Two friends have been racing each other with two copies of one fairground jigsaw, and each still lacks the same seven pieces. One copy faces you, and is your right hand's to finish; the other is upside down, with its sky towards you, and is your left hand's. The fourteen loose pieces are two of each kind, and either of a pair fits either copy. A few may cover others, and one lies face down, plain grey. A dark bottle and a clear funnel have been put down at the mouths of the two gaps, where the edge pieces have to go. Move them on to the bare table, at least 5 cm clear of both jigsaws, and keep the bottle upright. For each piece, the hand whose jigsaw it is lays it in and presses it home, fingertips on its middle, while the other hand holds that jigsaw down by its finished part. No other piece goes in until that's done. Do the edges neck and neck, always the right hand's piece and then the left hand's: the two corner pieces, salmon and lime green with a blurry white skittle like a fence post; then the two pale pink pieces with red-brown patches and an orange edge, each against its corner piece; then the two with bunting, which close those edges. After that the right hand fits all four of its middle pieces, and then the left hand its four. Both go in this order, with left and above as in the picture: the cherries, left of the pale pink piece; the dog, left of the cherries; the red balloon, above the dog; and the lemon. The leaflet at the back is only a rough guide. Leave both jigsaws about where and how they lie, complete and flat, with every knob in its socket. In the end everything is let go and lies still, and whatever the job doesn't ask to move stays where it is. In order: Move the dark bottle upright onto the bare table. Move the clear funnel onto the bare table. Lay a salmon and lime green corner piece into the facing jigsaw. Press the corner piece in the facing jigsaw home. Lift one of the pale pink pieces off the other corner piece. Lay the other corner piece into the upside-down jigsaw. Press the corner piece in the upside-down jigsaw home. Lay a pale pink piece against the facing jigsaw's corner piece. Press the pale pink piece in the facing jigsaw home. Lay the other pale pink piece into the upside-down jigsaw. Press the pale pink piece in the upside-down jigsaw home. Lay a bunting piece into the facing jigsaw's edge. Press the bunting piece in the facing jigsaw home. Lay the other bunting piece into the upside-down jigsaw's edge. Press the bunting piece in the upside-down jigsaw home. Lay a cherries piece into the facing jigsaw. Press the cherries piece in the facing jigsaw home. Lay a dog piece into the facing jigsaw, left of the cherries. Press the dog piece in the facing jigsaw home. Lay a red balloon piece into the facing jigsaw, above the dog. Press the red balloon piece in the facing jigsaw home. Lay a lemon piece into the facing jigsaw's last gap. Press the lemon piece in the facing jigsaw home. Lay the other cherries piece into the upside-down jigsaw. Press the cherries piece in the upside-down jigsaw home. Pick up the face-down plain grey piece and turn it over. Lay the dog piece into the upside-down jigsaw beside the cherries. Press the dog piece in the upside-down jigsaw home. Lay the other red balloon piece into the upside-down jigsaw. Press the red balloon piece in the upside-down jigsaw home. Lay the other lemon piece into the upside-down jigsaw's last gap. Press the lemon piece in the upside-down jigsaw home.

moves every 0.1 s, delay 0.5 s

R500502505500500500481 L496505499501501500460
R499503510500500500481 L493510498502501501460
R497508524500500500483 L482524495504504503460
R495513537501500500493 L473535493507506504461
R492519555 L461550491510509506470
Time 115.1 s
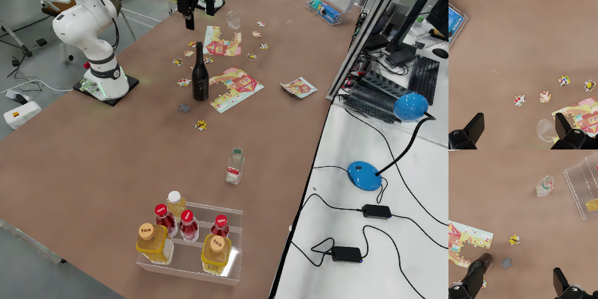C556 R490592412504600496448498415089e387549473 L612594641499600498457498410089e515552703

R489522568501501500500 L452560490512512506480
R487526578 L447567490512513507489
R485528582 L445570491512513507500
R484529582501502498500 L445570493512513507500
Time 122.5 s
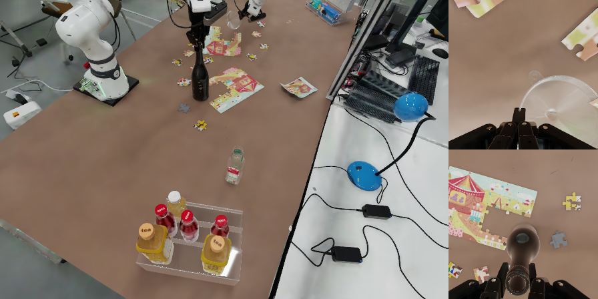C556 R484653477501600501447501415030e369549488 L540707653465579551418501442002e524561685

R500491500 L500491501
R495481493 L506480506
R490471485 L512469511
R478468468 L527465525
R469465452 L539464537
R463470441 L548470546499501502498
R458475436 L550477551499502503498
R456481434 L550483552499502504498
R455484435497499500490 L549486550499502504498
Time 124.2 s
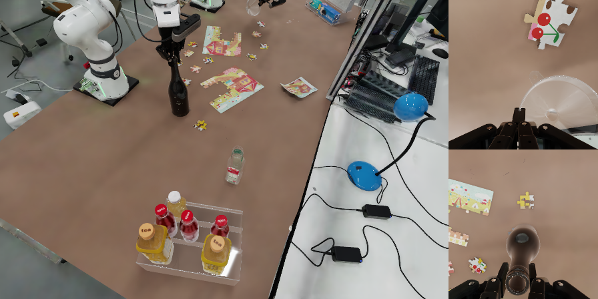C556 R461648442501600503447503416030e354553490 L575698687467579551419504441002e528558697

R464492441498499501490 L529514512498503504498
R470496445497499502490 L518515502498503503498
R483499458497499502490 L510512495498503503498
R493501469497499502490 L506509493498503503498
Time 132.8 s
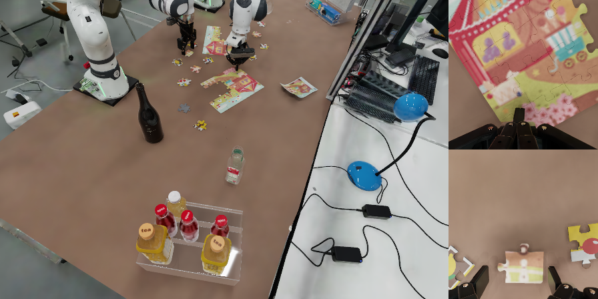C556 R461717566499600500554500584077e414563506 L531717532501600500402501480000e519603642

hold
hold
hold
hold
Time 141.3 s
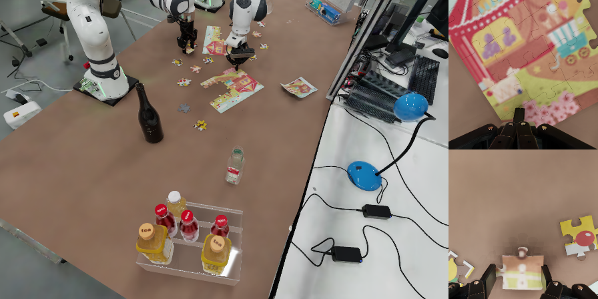C556 R461715566499600499565501576061e413562505 L531718533501600501402501480000e519603642

R510495461500549499490 L501504499
R511497462500549498490 L501504499
R512498463501549498490 L501504499
R513499464501549497490 L501504499
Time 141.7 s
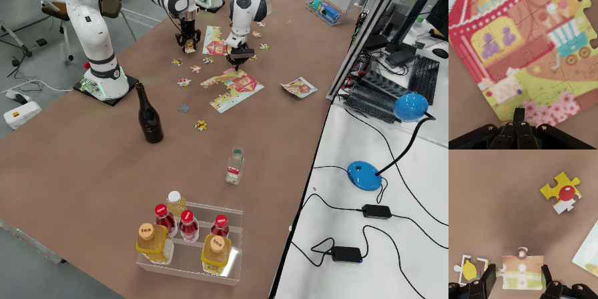C556 R464710557499600499592501540061e408558501 L530718533501600501402501480000e519604642

R514499464501549497490 L501506500
R514499464501549497490 L501508501
R514499464501549497490 L501509501
R514499464501549498490 L500511502
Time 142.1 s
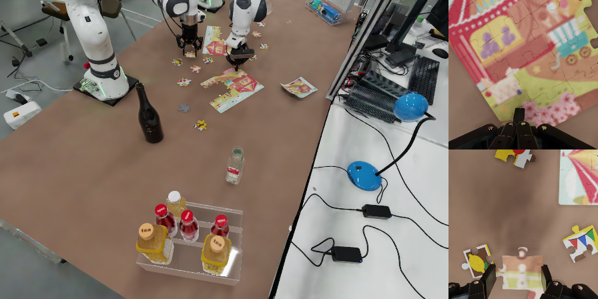C556 R466709544498600498599502490061e406556497 L530719533501600501402501480000e519604642

R515498463501549498490 L500513503
R515498463501549498490 L500514503
R516499463500549497490 L500514503
R515499463500549497490 L500514503
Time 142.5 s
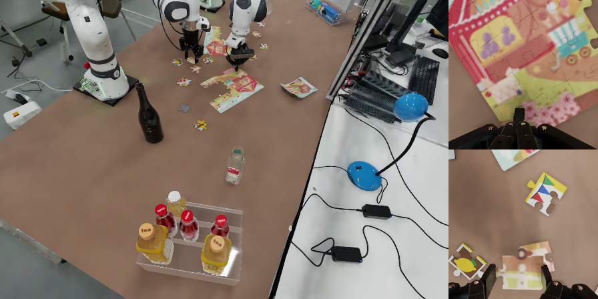C556 R469709533498600499582501443061e405555494 L530719533501600501402501480000e519604642

R515499463500549497490 L500514503
R515500463500549498490 L500514503
R515500462500549498490 L500514503
R516501462500549498490 L500514503
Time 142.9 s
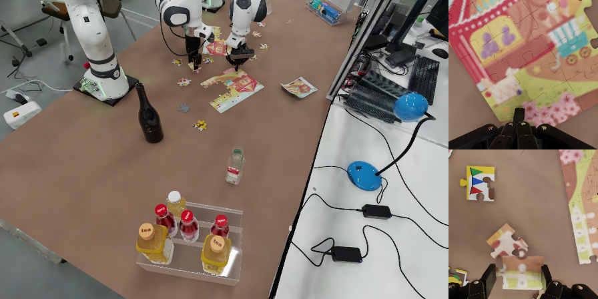C556 R472709521498600500543501410061e404554491 L530719533501600501402501480000e519604642

R516504463500548498490 L500514503
R516506463500548498490 L500514503
R515511467500543498490 L500514503
R514515471499538498490 L500514503
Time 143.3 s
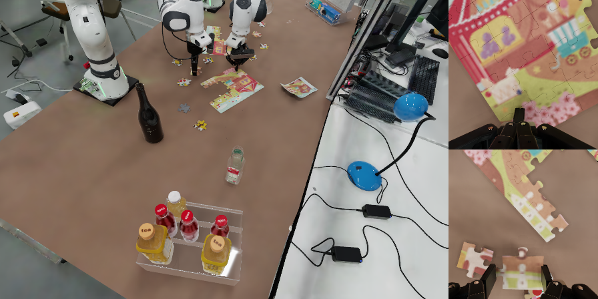C556 R475709510498600500493500400061e404554488 L530719533501600501402501480000e519604642

R512520480499526498490 L500514503
R510523488499515498490 L500514503
R509522493499507499490 L500514503
R509520495498503499490 L500514503
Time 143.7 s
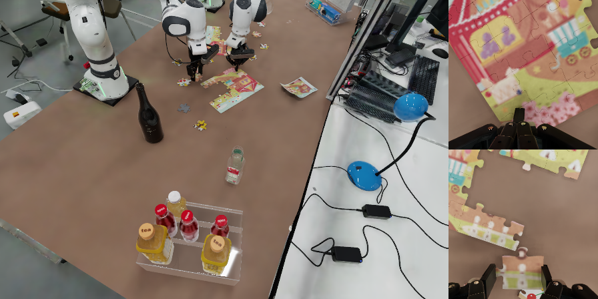C556 R478709499499600501446500416061e405554486 L530719533501600501402501480000e519604642

R509517497 L500514503
R511514498 L500514503
R512512498 L500514503
R512511498 L500514503
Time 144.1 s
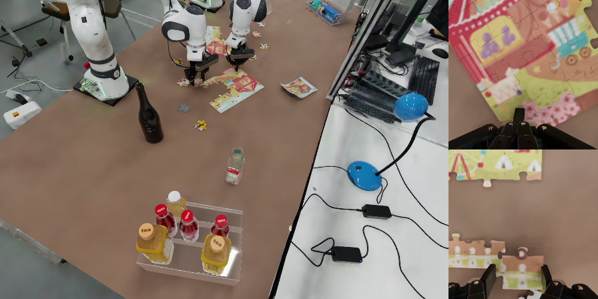C556 R479712494499600502426501432061e408555486 L530719533501600501402501480000e519604642

R512510498 L500514503
R512510498 L500514503
R512509498 L500514503
R512508498 L500514503
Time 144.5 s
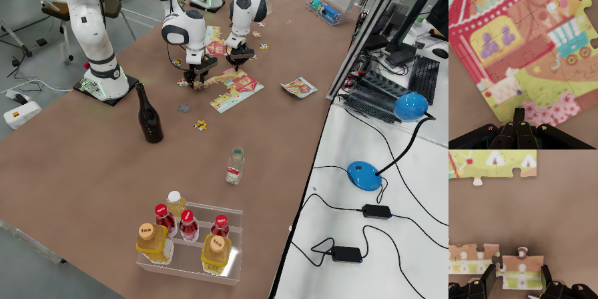C556 R478716493499600501425500434061e411556488 L530719533501600501402501480000e519604642

R512507497 L500514503
R512507497 L500514503
R510506498 L500514503
R507505498 L500514503
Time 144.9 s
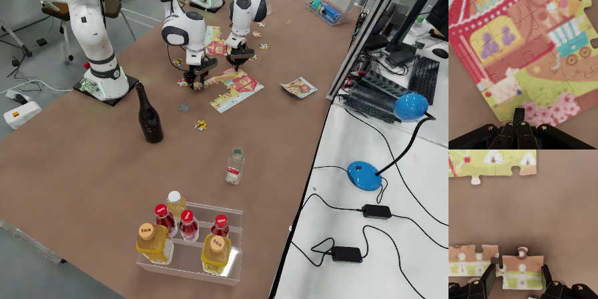C556 R478717493499600501425500434061e413557488 L530719533501600501402501480000e519604642

R504503499 L500514503
L500514503
L500514503
R499498500 L500514503
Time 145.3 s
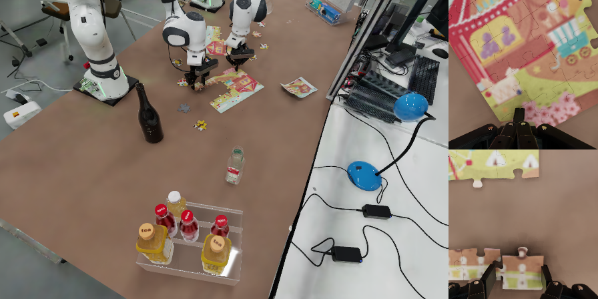C556 R480718493500600501425501434061e414558489 L530719533501600501402501480000e519604642

R499498500 L500514503
R499498500 L500514503
R499498501 L500514503
R499498501 L500514503
